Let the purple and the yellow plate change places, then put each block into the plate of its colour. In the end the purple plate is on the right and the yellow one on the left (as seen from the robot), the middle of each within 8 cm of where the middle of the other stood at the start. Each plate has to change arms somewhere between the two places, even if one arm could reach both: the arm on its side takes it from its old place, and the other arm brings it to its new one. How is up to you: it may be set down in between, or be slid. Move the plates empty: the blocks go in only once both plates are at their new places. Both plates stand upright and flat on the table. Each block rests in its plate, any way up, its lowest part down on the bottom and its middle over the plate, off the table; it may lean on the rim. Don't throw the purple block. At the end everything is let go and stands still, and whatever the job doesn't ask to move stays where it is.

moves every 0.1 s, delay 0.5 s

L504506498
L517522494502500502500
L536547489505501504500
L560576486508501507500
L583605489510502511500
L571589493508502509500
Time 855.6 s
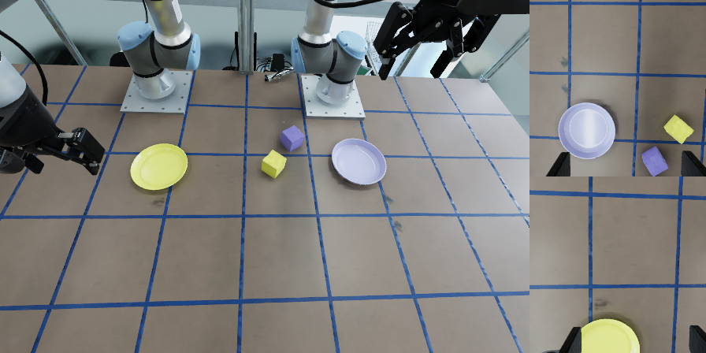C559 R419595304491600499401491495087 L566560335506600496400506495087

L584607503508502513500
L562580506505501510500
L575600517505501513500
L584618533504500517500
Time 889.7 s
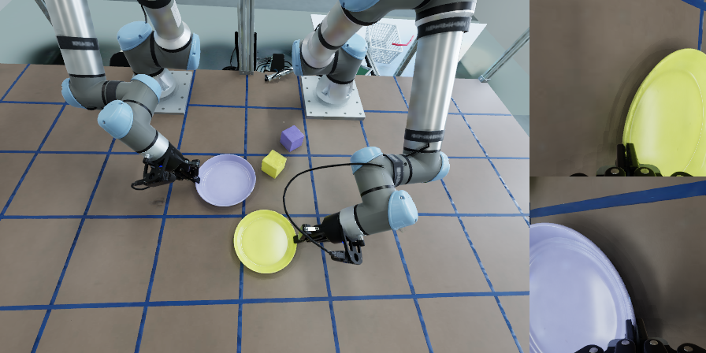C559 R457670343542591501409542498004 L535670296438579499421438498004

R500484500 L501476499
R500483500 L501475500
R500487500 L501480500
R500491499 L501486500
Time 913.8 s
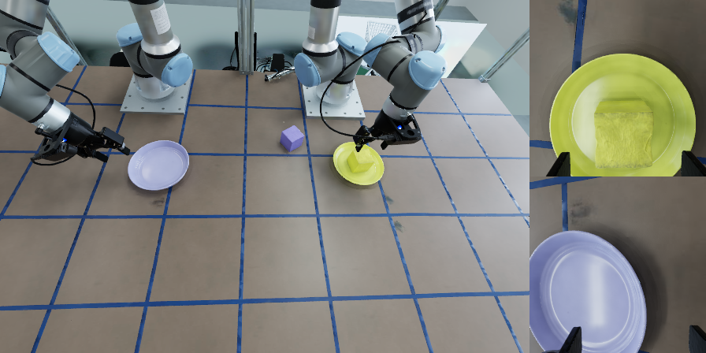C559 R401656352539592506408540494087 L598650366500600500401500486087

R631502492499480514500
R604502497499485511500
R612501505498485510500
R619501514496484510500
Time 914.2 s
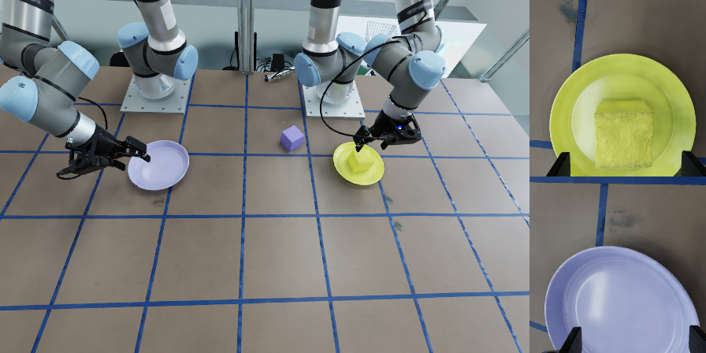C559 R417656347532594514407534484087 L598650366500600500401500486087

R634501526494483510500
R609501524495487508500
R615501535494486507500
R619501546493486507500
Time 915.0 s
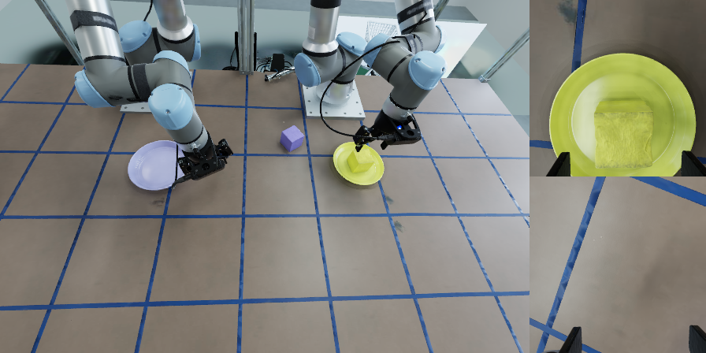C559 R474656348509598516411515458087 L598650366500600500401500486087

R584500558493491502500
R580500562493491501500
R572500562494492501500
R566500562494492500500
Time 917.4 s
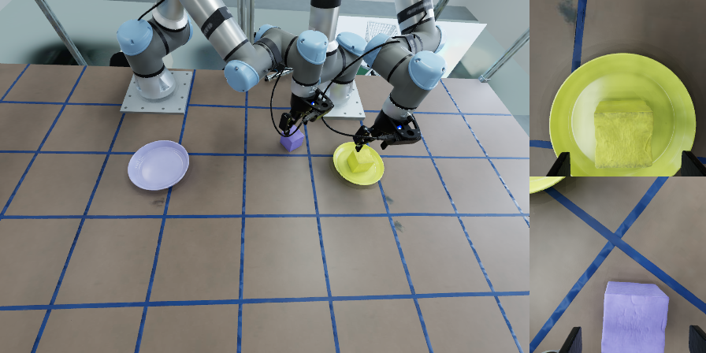C559 R538657390500600500423500437087 L598650366500600500401500486087

R499516501
R499514501501501500460
R499513501501500500460
R499510500501500500460
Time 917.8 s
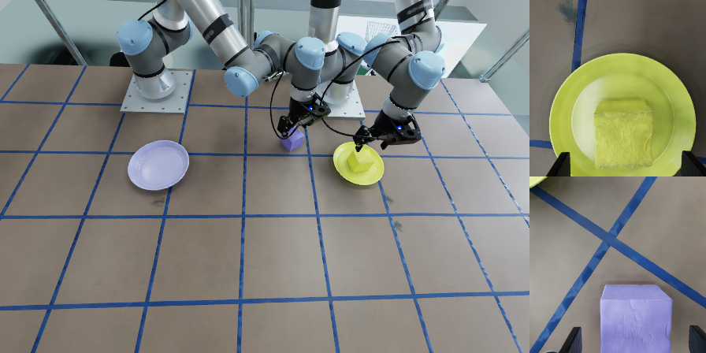C559 R538662390500600500419500442087 L598650366500600500401500486087

R499507501
R499504500500500500460
R499502501500500500460
R499496501500500500460
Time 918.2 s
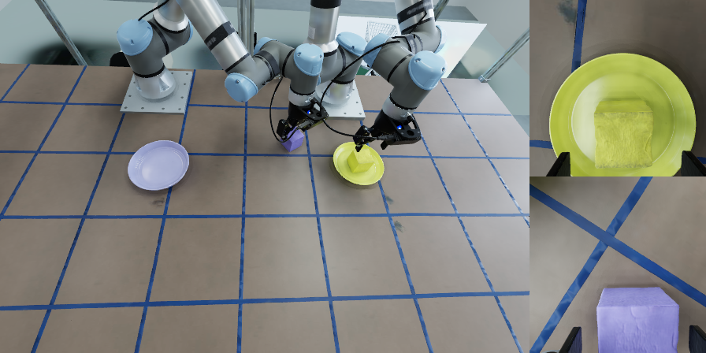C559 R538666390500600500418500443087 L598650366500600500401500486087

R499489501500500500460
R500483500500500500460
R500483500
R501480500
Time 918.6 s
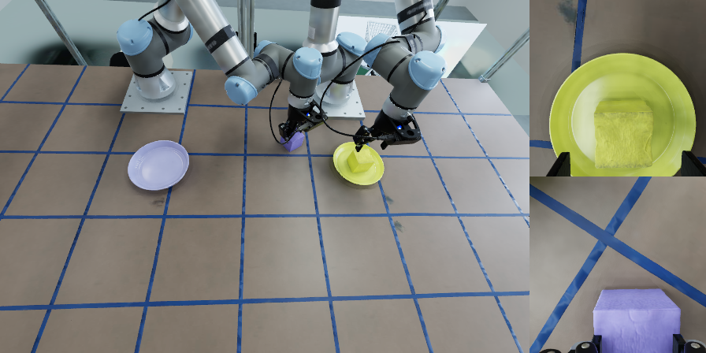C559 R538667390500600500418500443051 L598650366500600500401500486087

R501479500
R500478500
R500482500
R500487500
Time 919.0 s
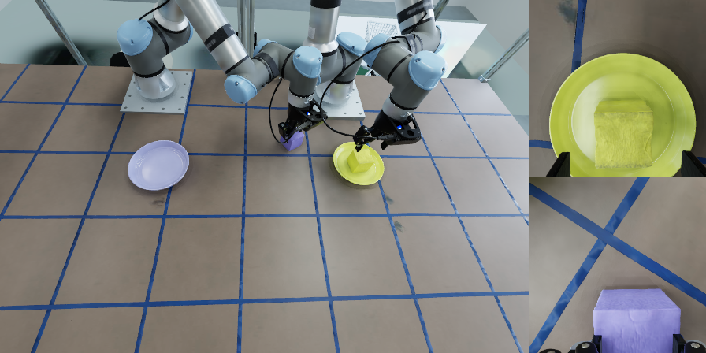C559 R537666390500600500418500443051 L598650366500600500401500486087

R500492500
R501495500
R501497500
hold
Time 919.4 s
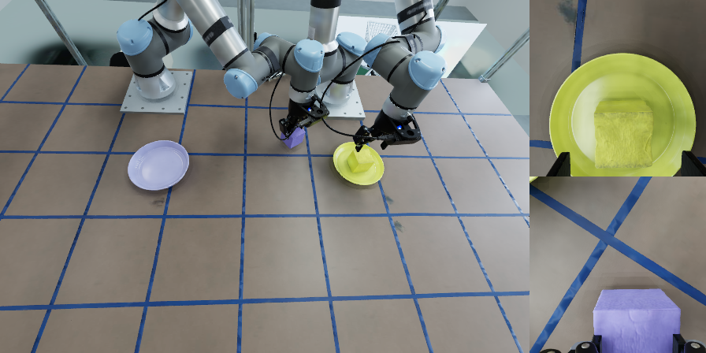C559 R537662390500600500418500443051 L598650366500600500401500486087

hold
hold
hold
hold
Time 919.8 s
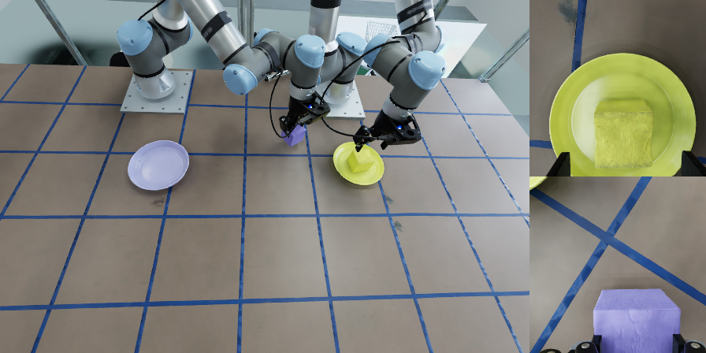C559 R537659390500600500418500443051 L598650366500600500401500486087

R495501495
R481498481500504500490
R459495461500509501490
R431491440500515501490
R403487423500521500490
R416490436500518500490
R395488431500521500490
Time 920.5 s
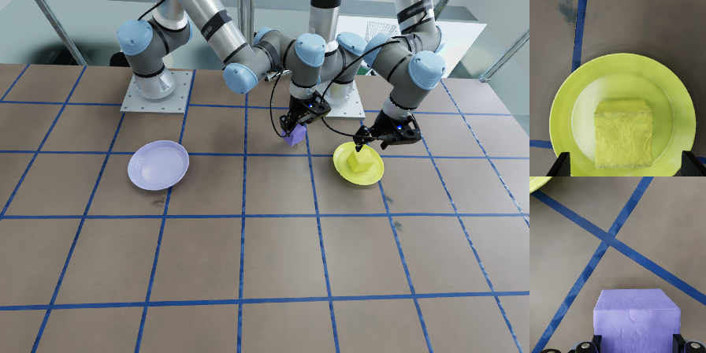C559 R537659389500600500418500443051 L598650366500600500401500486087

R376488433501525500490
R397491448501521500490
R376491450501525500490
R362492458500528500490
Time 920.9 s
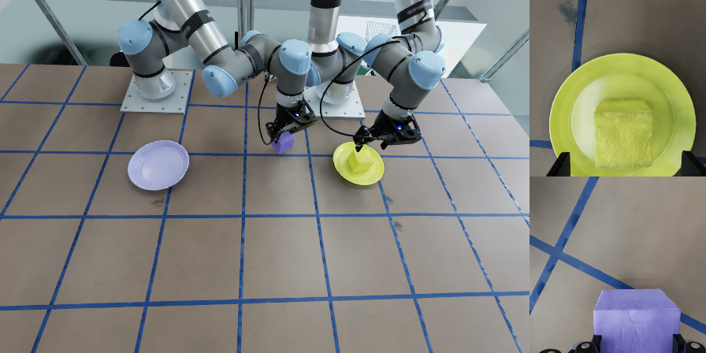C559 R520656374500600500411500454051 L598650366500600500401500486087

R387494470500522500490
R375495478500525500490
R371497489500527500490
R398498495500521500490
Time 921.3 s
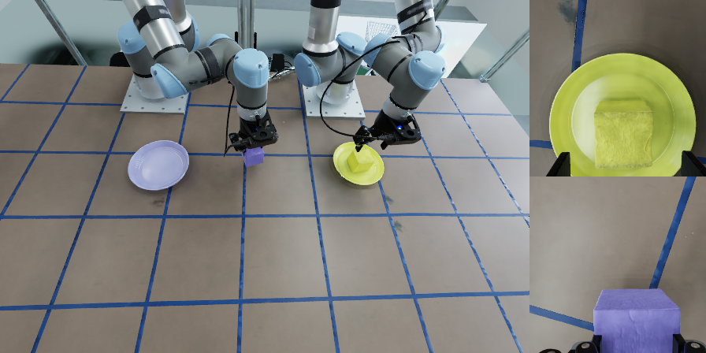C559 R498654361500600500405500469051 L598650366500600500401500486087

R394500502500523500490
R399501510500523500490
R403503515500523500490
R415503518500521500490
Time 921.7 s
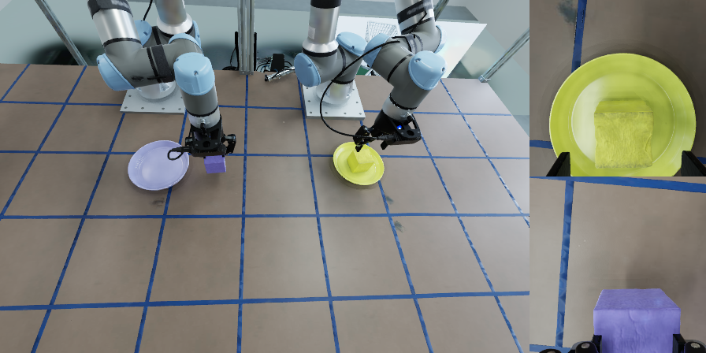C559 R468652352500600500401500489051 L598650366500600500401500486087

R436503516500516500490
R458503512500511500490
R476502508500506500490
R488501505500503500490
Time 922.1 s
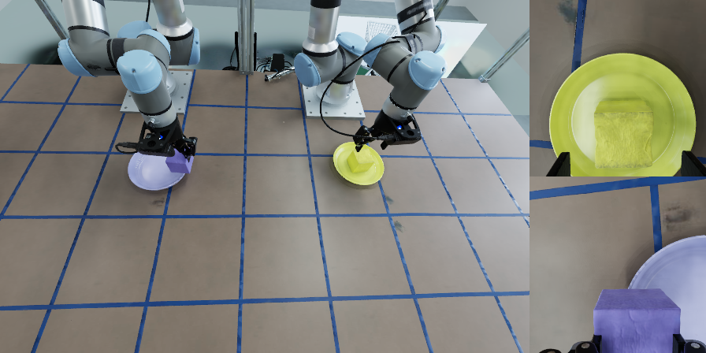C559 R439652352500600500401500512051 L598650366500600500401500486087

R494501503
R497501502
R499501501
hold
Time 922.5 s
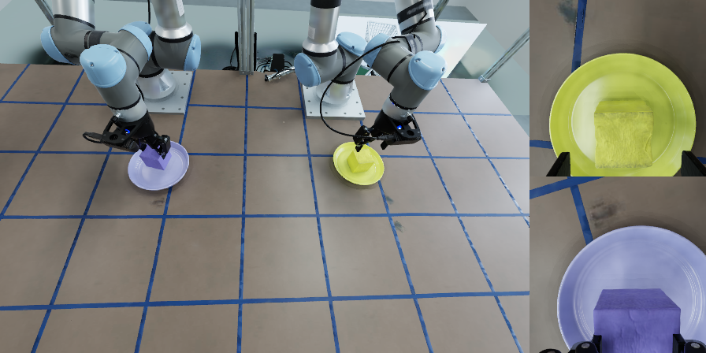C559 R425653355500600500403500524051 L598650366500600500401500486087

hold
hold
R501505500
R501511500
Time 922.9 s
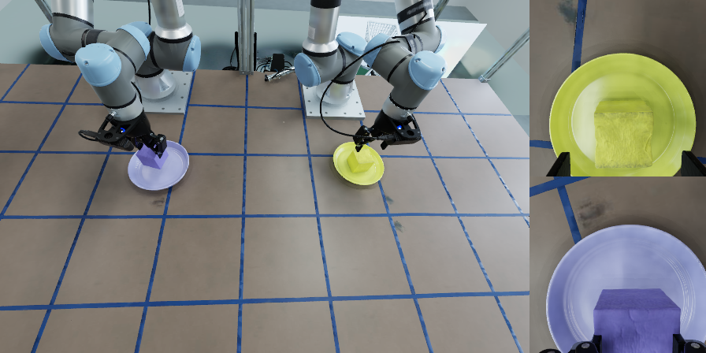C559 R423653356500600500403500526051 L598650366500600500401500486087

R501516500
R501520500
R501522500
R501523500
R501522500
R501522500
R501520500
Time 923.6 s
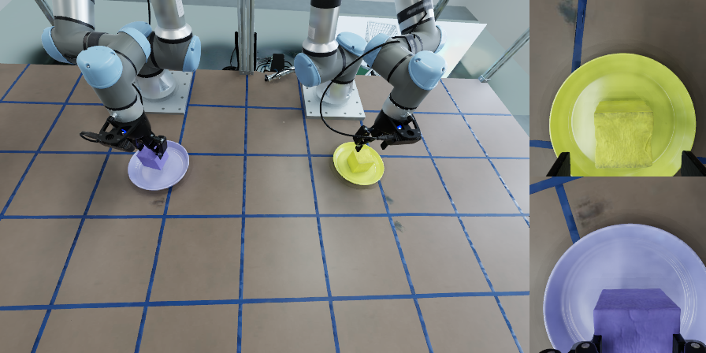C559 R423655356500600500403500525051 L598650366500600500401500486087

R501518500
R500514500
R500509501
R500505501500500500536
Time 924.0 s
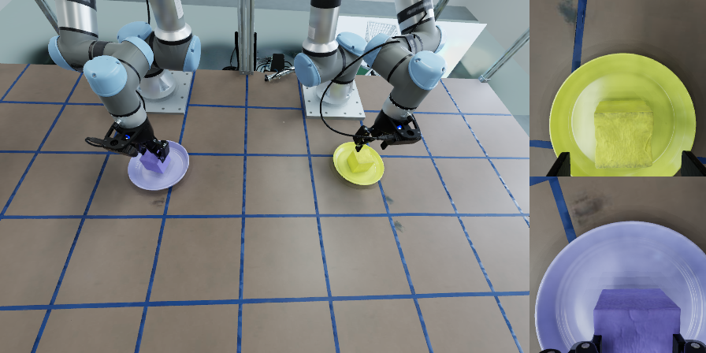C559 R423661356500600500403500525051 L598650366500600500401500486087

R500502500500500500536
R500501500500500500536
R500500500500500500536
R500494500500500500533
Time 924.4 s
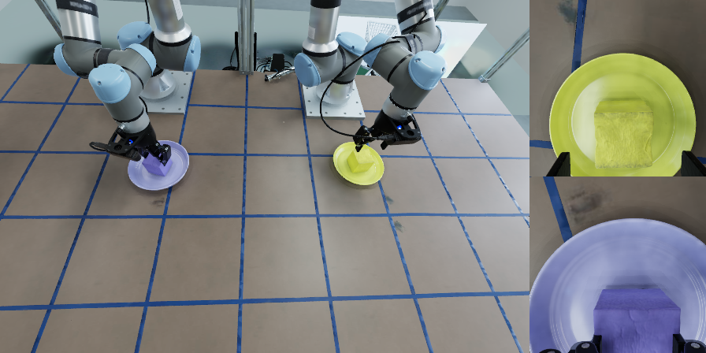C559 R423664356500600500403500525051 L598650366500600500401500486087

R500488500500500500518
R500482500
R500479499
R500477499
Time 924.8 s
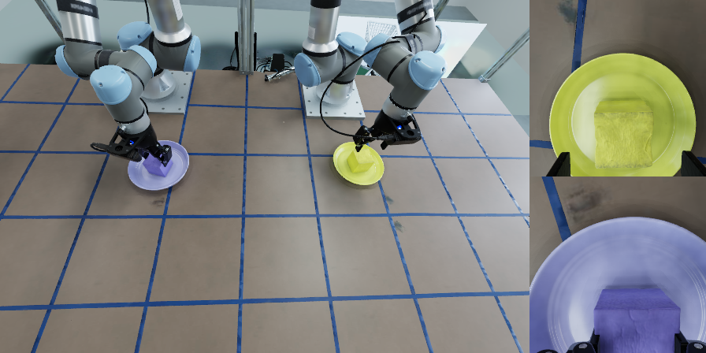C559 R423665356500600500403500525062 L598650366500600500401500486087

R500476499
R500475500
R500474500
R500474500
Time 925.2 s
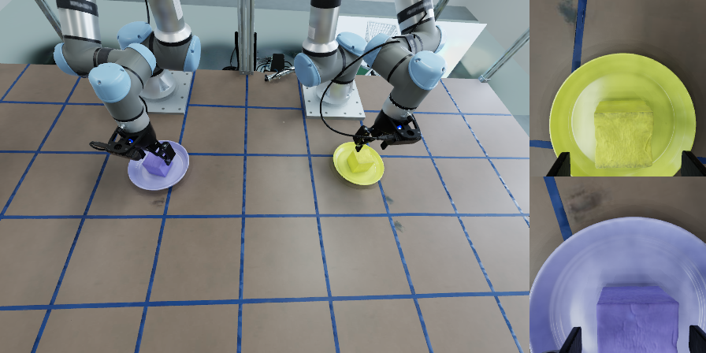C559 R423663356500600500403500525087 L598650366500600500401500486087

R500474500
R500479499
R500479499
R500479499
